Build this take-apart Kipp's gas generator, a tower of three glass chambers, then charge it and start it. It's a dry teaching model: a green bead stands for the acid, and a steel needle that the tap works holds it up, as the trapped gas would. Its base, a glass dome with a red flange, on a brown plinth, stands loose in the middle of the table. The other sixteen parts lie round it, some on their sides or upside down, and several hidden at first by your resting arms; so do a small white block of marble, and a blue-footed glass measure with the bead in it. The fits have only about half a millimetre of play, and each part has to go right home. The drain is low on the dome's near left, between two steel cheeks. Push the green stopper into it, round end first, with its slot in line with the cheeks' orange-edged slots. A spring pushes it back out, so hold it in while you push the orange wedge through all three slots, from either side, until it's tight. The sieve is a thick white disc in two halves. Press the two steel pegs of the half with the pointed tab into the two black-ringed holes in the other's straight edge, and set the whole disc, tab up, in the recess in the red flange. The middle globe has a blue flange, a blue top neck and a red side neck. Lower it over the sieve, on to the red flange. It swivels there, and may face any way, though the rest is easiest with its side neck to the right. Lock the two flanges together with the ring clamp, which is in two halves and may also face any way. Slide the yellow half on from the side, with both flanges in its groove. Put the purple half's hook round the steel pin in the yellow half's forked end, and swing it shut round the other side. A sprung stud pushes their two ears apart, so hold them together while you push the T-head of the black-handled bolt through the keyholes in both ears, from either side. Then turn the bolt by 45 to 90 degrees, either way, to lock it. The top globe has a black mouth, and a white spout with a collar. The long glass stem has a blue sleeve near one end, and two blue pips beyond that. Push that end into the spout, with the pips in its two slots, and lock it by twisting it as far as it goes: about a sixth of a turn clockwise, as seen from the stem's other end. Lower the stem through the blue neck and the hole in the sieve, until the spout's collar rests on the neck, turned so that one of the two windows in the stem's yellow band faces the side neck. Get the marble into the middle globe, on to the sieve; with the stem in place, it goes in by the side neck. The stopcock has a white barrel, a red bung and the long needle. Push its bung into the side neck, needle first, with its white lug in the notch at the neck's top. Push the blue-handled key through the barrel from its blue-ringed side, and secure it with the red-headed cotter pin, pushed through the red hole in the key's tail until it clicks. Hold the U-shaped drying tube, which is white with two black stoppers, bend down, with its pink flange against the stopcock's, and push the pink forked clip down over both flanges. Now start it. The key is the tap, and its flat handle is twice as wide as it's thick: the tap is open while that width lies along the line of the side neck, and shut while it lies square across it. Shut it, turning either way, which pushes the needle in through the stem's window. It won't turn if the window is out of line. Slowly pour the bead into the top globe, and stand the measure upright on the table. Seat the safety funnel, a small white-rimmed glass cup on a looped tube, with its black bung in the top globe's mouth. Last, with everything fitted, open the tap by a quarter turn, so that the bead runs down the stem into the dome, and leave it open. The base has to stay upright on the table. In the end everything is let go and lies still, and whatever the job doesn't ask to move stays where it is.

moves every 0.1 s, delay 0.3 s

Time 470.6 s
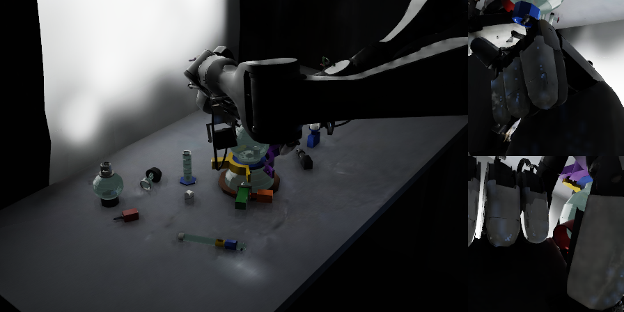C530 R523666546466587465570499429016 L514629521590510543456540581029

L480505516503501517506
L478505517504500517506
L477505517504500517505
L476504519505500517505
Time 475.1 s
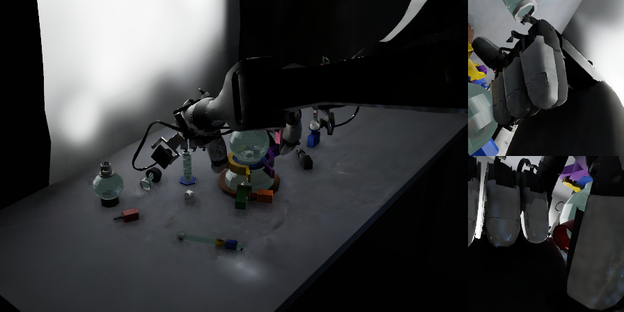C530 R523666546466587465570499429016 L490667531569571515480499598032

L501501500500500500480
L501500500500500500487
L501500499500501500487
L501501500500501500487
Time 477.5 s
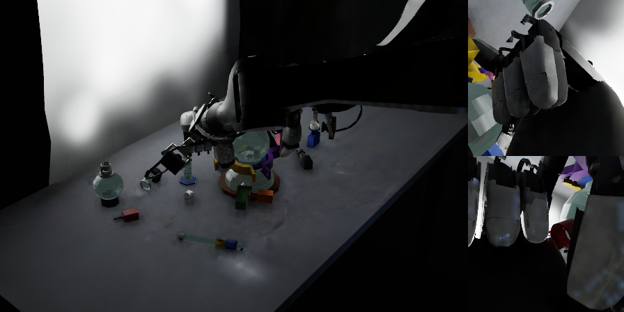C530 R524666545462587469563499422016 L492667530566572524468498595016

R500501496501506500490
R500501494501507500490
R500501493501507500490
R500501492500507499490
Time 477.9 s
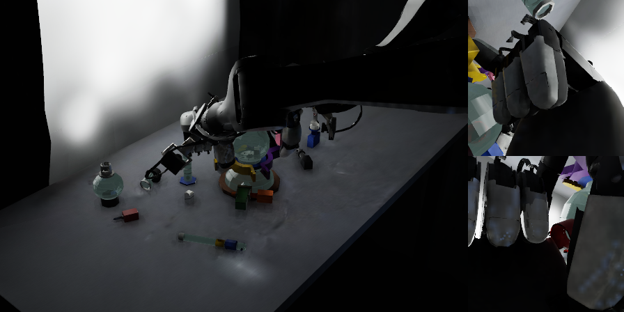C530 R524666544461587471560500420016 L492667530566572524468498595016

R500501491499508499490
R499501490499508500490
R499501489499508500490
R499501491499505500490
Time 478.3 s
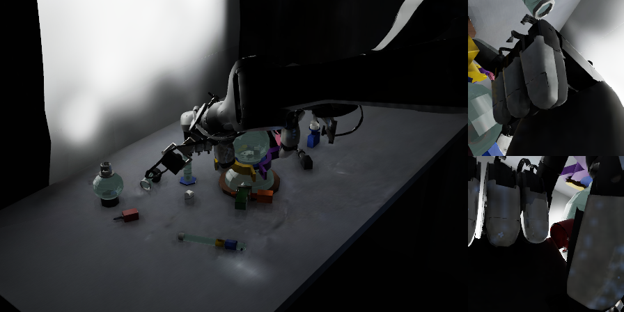C530 R524666543458588477551501414016 L492667530566572523468498595016

R499501493
R499501494
R499501494
R499501495
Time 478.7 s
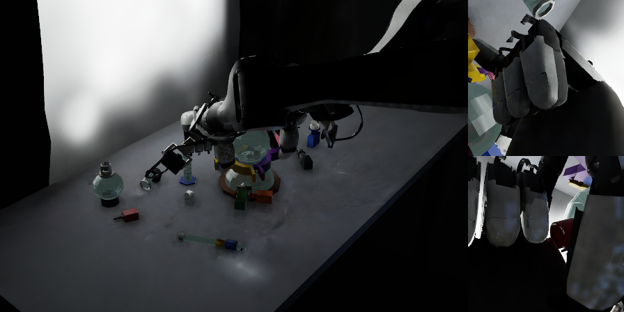C530 R524666542456588481543502410016 L492667530566572523468498595016

R499501495
R499501495
R499501496
R499501497
R500501497
R500501498
hold
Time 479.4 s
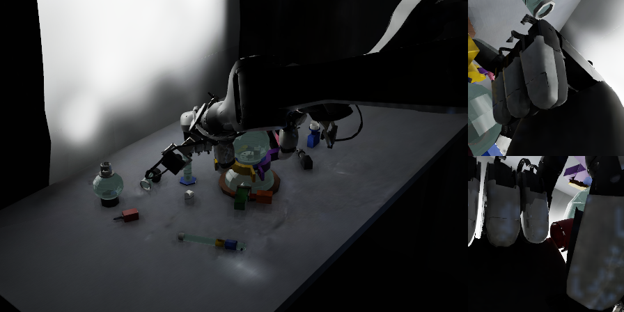C530 R524666542456588481542502409016 L492667530566572524468498595016

R501502500501497499490
R502503502501494499490
R502503502501494500490
R502502502501496500490
R502502500
R502502499
R501502498501502499490
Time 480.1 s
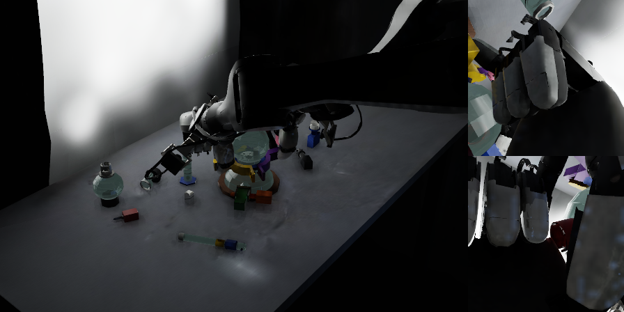C530 R523666542456587479547502412016 L492667530566572524468498595016

R500501497501503500490
R500501496500504500490
R500501496500504500490
R499500496500503500490
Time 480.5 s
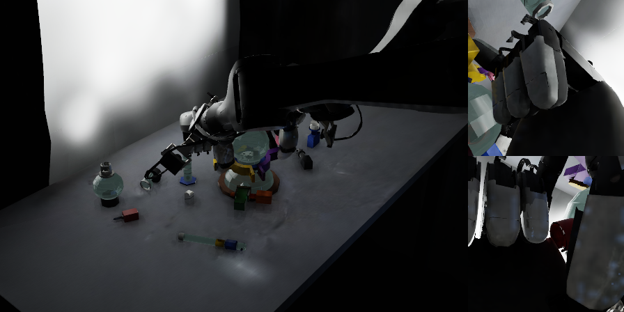C530 R523666542456588481545503411016 L492667530566572524468498595016

R499500495500503500490
R498501495
R498501496500503500490
R498501495
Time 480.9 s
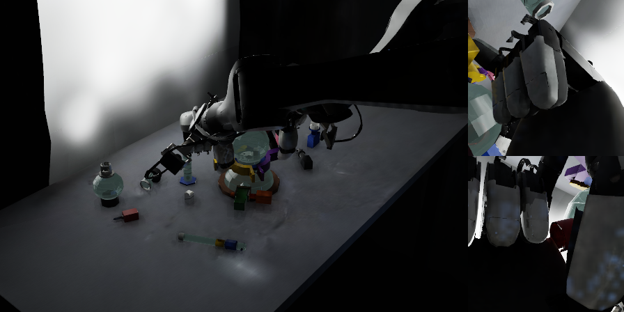C530 R523666542455588483541504409016 L492667530565572523468498595016

R498501494499502500490
R498501494499502500490
R498500494499502500490
R498501494499502500490
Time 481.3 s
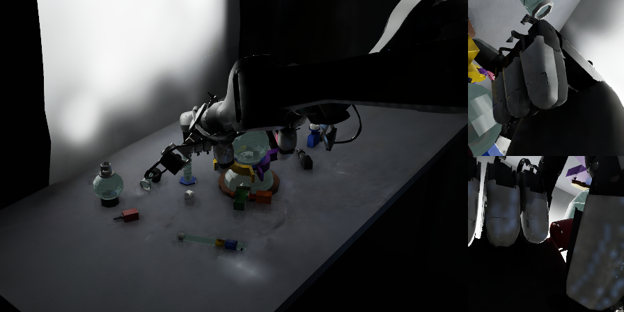C530 R523666541455588486538504407016 L492667530565572523468498595016

R498501494499502500490
R499501494
R499501495499501500490
R499501496
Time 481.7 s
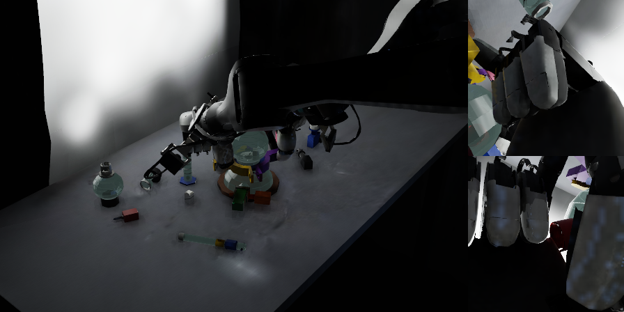C530 R523666541454588487535504406016 L491667530565572523468498595016

R499501496
R499501496
R499501496
R499501496
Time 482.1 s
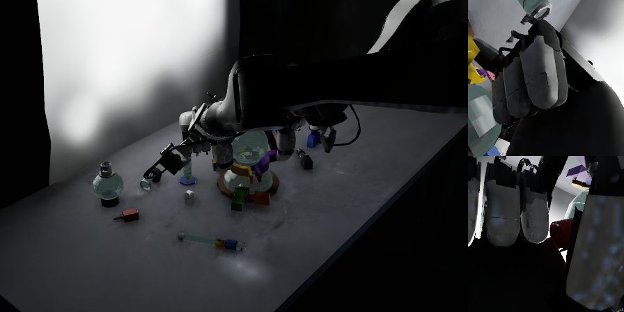C530 R523666540454588487534504406016 L491667530565572523468498595016

R499501496
R499501496
R499501496
R499501496
R499501496
R499501496
R499501496
R499501497
R499501497499500500517
R499501497499500500517
R499501496499500500513
R499501497499500500508
R499501497499499500506
R499501497499499500505
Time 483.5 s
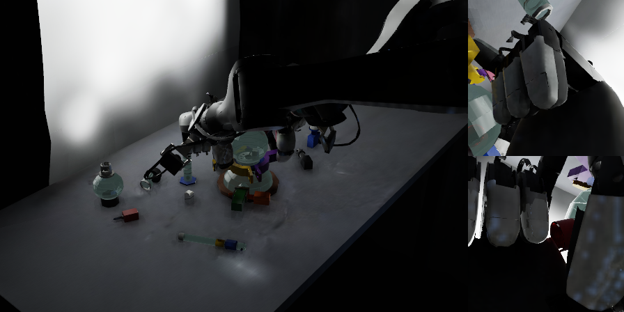C530 R523666540454588488533504406021 L491667530565572524467499594016

R499501498499499500505
R499501498499499500505
R499501498
R499501498
R500502498498498502500
R501502498497497505500
R502502500495495508500
R504501502494495510500
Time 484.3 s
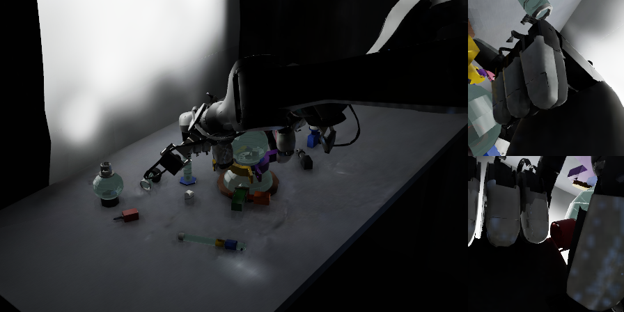C530 R523666540453587487533503405023 L491667530565572524467499595016

R506501505495495511500
R509500509496496510500
R510500511496497510500
R510500513495498511500
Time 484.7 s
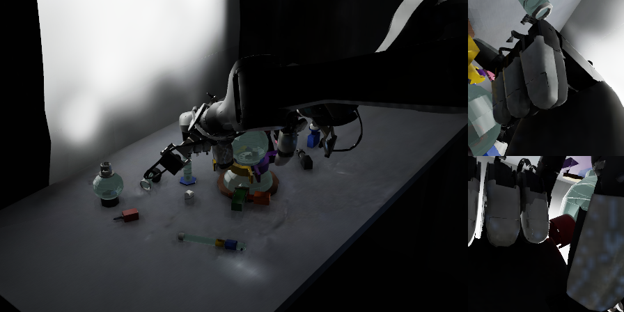C530 R521667538442577475540501408023 L492667530565572523468498595016

R510501514498500505500
R509501515
R506500513503503499500
R505500512503503499500
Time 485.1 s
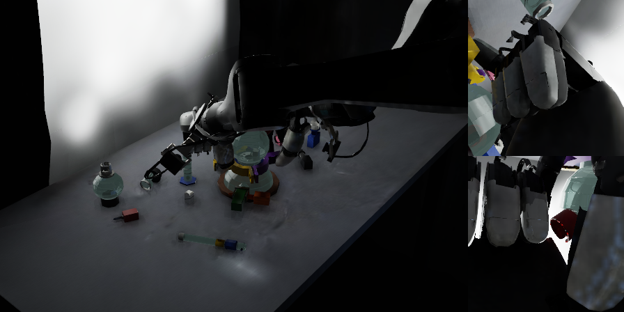C530 R522666537433566465546499411024 L492667530565572523468498595016

R505500512502503499500
R505500512502503499500
R504500509502503500500
R503500506
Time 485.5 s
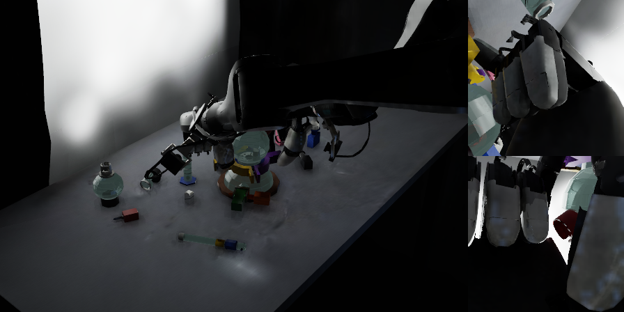C530 R522667538434566465547500412024 L492667530565572523468498595016

R501499504
R499498503
R498498502
R499499501
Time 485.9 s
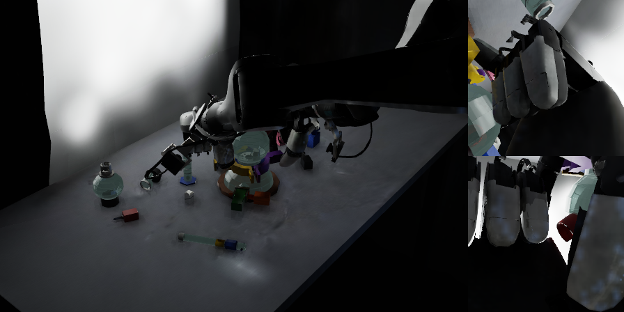C530 R524667539434567466546500411024 L492667530566572523468498595016

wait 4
R503495502
R507491505
R513486508502500499500
R516482511504499498500
